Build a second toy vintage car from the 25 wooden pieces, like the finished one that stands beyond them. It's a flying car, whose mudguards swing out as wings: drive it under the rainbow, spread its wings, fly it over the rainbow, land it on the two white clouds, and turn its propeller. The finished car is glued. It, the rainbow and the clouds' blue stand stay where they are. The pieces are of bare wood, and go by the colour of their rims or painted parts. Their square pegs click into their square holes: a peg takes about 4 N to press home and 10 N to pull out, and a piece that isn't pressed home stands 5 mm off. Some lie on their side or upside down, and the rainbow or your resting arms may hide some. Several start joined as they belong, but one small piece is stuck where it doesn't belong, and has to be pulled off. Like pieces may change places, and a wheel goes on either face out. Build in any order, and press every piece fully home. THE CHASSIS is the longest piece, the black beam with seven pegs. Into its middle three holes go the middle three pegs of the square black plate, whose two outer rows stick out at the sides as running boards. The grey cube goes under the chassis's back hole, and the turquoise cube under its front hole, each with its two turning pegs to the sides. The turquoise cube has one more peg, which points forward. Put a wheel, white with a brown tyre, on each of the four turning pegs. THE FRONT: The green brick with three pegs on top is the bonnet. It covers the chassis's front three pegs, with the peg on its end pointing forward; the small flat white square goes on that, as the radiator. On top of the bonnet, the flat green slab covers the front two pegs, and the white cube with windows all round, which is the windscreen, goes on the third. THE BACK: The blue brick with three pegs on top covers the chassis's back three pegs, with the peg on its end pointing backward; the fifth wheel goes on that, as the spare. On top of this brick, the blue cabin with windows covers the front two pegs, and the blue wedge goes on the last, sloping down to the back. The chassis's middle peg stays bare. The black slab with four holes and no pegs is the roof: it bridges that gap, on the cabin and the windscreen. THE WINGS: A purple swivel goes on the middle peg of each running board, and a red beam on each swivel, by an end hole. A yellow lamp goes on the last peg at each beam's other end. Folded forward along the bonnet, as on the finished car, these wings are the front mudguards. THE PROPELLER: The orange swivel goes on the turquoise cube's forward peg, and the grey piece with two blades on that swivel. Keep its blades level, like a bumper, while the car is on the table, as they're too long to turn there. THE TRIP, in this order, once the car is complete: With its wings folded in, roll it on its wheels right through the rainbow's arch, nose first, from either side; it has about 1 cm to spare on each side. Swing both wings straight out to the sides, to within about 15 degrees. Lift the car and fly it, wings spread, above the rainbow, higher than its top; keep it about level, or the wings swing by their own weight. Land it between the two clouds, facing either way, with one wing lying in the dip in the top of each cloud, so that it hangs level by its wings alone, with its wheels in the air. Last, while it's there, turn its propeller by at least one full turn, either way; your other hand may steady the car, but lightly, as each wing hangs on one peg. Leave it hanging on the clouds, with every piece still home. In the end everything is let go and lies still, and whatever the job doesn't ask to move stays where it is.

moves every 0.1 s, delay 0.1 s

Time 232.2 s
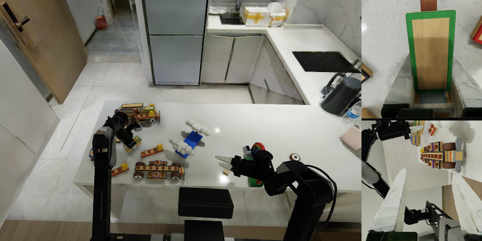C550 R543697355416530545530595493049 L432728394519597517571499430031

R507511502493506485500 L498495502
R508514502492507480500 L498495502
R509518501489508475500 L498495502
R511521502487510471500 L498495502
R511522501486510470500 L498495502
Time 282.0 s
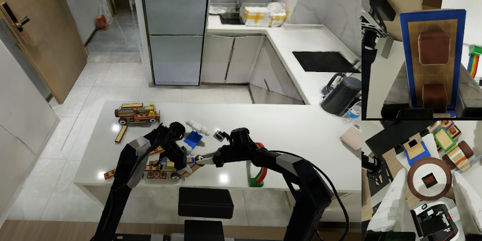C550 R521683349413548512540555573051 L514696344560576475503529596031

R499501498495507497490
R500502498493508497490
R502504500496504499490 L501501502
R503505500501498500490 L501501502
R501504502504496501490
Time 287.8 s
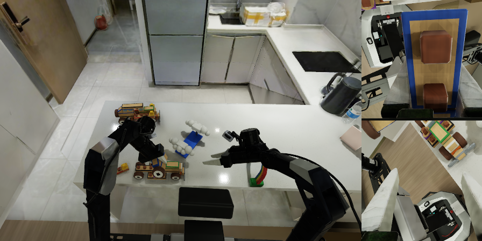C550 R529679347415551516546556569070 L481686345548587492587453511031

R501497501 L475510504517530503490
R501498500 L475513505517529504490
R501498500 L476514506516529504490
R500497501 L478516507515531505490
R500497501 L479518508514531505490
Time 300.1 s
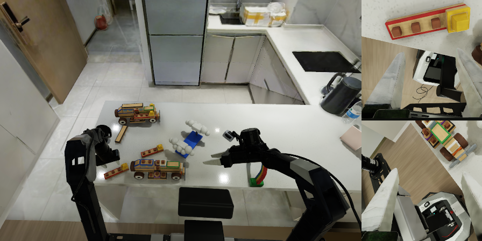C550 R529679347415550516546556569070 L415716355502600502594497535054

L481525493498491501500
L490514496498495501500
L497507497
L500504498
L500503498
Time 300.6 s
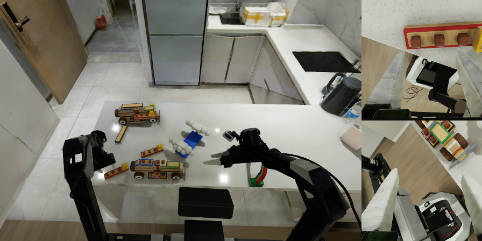C550 R529679347415550516546556569070 L409723354500600501589499545054

L500503499
L500503499
L500503498
L500503498
L500503499
L500503499
L500503498
L500503498
L500503499
L500503499
L500503498
L500503498
L500503499
L500503499
L500503498
L500503498
L500503499
L500503499
L500503499
L500503498
L500503498
L500503499
L500503499
L500515498
L499527498
L500531496
L500528496
L500516497
L500507497
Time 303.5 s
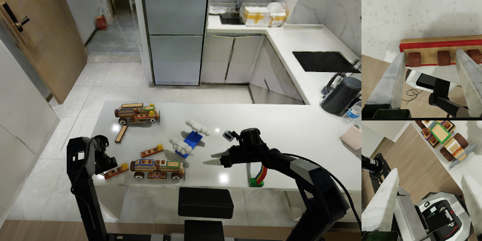C550 R529679347415550516546556569070 L409733354500600501589499545054

L500502498
hold
hold
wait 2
L499501500500500500460
L500501500500500500460
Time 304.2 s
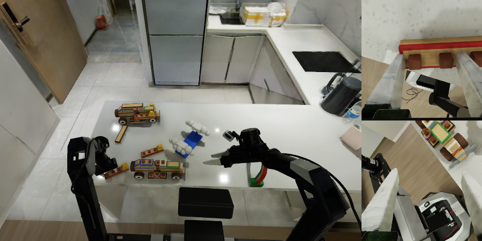C550 R529679347415550516546556569070 L409734353500600500589500545050

L500501500500500500460
L500501500500500500460
L500501500500500500460
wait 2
L500490500
L500481500
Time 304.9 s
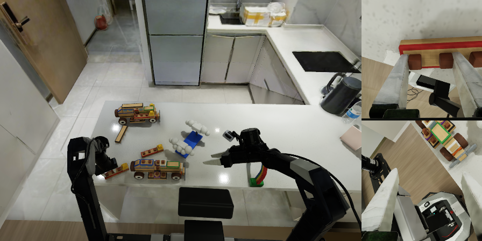C550 R529679347415550516546556569070 L409734353500600500589500545045

L500473500
L499471502
L499481502
L500492501
L500498500
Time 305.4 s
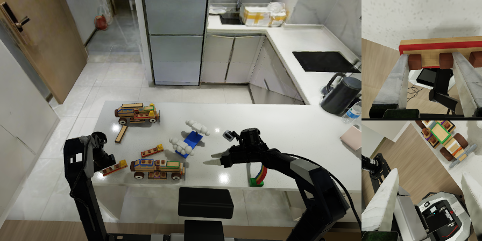C550 R529679347415550516546556569070 L409725354500600501589500545045

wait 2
L506497511500503500490
L512494523501506500490
L525491536503509501490
L533488542503511502490
L547484541503513501490
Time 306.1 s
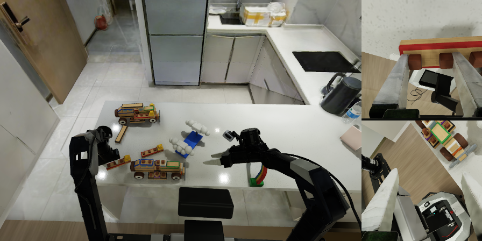C550 R529679347415550516546556569070 L415722363499600502593500538045

L556483538503513501490
L564482527502513501490
L567482519501513500490
L569484507499512500490
L570486500499511500490
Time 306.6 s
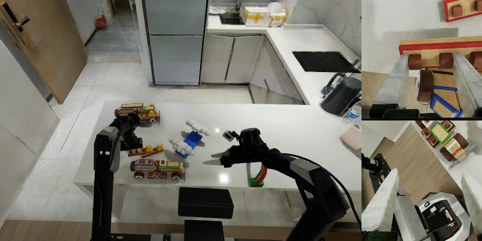C550 R529679347415550516546556569070 L440714375499600505598500520045

L569490490498512499490
L566492485497512498490
L551498484497509498490
L539505486498506499490
L519510490498503500490
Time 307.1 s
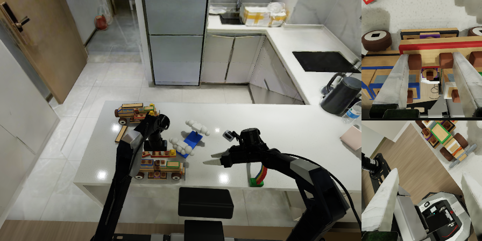C550 R529679347415550516546556569070 L471710370500600502600500502045

L506514494
L500510498
L499502499
L500498501
L500498501
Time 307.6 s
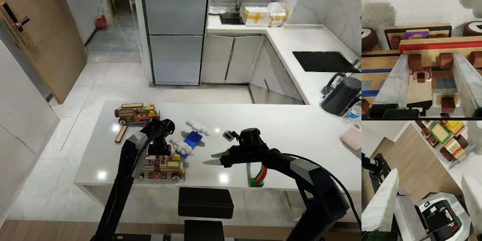C550 R529679347415550516546556569070 L476714367499600499600501499045

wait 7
L500503497
L501506495
L500506495
L500505497
L501503499
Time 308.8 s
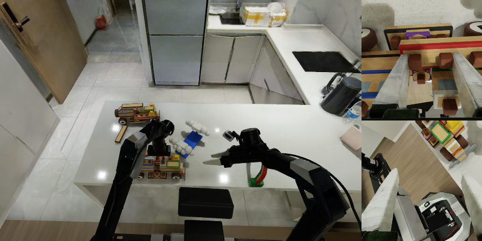C550 R529679347415550516546556569070 L475715366500600500600500500045

hold
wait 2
L502501498
L502502497
L502501496
L501500497
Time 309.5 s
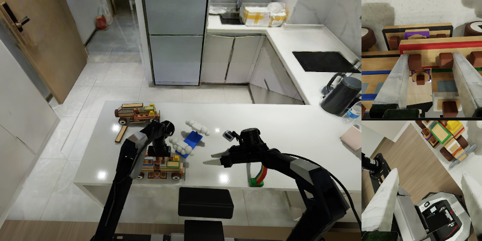C550 R529679347415550516546556569070 L476716366500600500600500500045

L501501498
L500503499
L500504499
L500505499
L500504500
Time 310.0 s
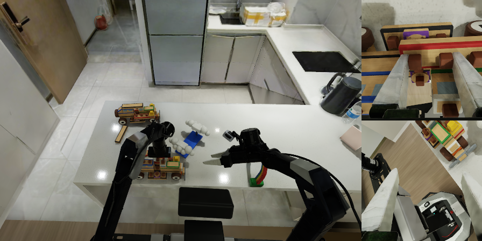C550 R529679347415550516546556569070 L476717365500600500600500500045

L499503500
L499502500
L500502500
L500502499
hold
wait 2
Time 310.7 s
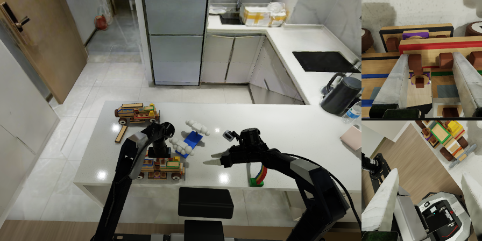C550 R529679347415550516546556569070 L476718365500600500600500500045

hold
L500505499498500500490
L500508498
L499513497497500501490
L498517495495501502490
L498518494495501502490
L498517494495500502490
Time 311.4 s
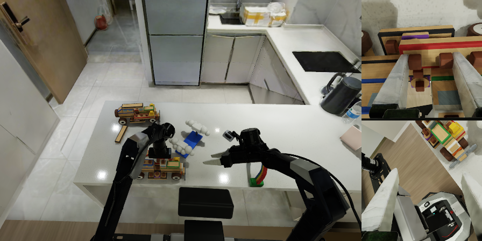C550 R529679347415550516546556569070 L476720365500600499600500499045

L498517493494500502490
L498517493494500502490
L499511496497500501490
L500504498499500500490
L500500499499500500490
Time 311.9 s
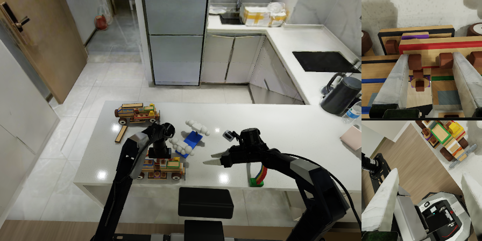C550 R529679347415550516546556569070 L476720365500600499600500499045

L500496500500500500490
L500497500
hold
hold
hold
L500499500500500500514
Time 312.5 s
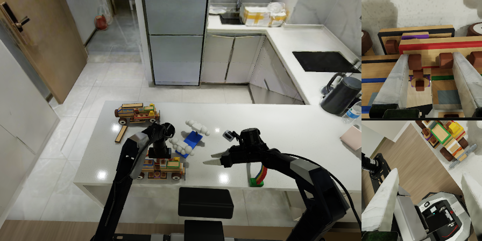C550 R529679347415550516546556569070 L476719365500600499600500499045

L500499500500500500509
L500499500500500500507
hold
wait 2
L500489501
L500477501
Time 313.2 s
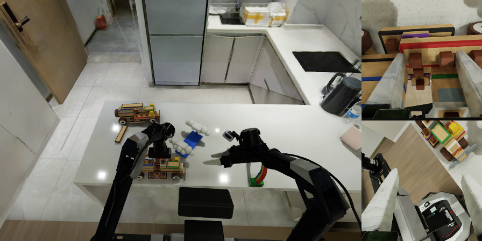C550 R529679347415550516546556569070 L476718365500600499600500499054

L494478510503496500500
L488485518506492500500
L472506529510485502500
L459524537513480504500
L456530531511481504500
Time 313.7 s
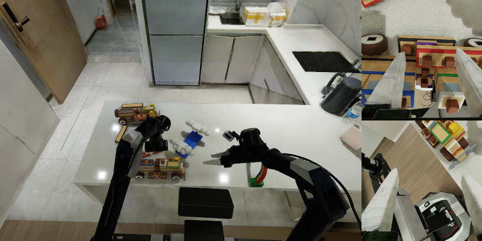C550 R529679347415550516546556569070 L470713374499599510599499514054

L459527522510483504500
L468519514508487503500
L475513509506490502500
L486507505503495501500
L495503501
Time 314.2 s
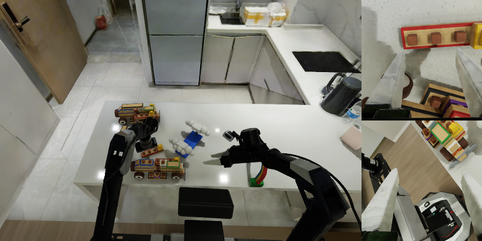C550 R529679347415550516546556569070 L455723384491597523593499537054

hold
hold
hold
L497512504
L495524507
L495529505
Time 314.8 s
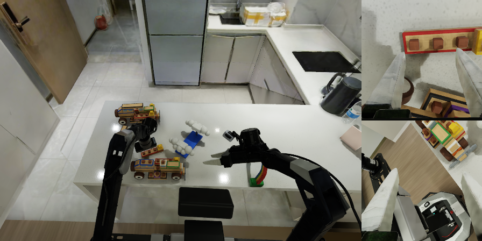C550 R529679347415550516546556569070 L454725385492596525593498537054

L495529502
L498516501
L499506500
L499502500
hold
